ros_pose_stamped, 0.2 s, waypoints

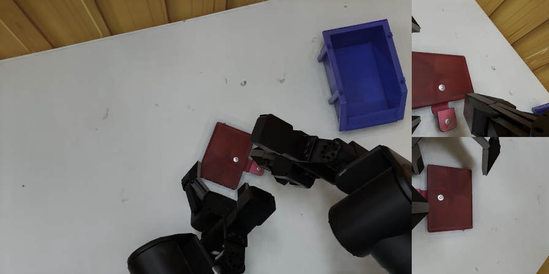R 311 -175 59, 30 45 -84, 82 -57 -2, 0. L 300 -97 27, 77 -22 -60, -52 -75 -40, 95. Camera 203 -48 954, 18 -4 -98, -23 -97 0
right_pose: {position: {x: 0.3106, y: -0.1754, z: 0.0592}, orientation: {x: -0.851, y: -0.443, z: -0.246, w: 0.138}}
right_gripper: {position: 0.0000}
left_pose: {position: {x: 0.2998, y: -0.0975, z: 0.0269}, orientation: {x: -0.825, y: 0.346, z: -0.444, w: 0.055}}
left_gripper: {position: 0.0946}

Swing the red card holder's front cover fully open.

right_pose: {position: {x: 0.3170, y: -0.1767, z: 0.0668}, orientation: {x: -0.858, y: -0.454, z: -0.212, w: 0.114}}
left_pose: {position: {x: 0.3031, y: -0.0979, z: 0.0336}, orientation: {x: -0.810, y: 0.359, z: -0.455, w: 0.090}}
left_gripper: {position: 0.0947}
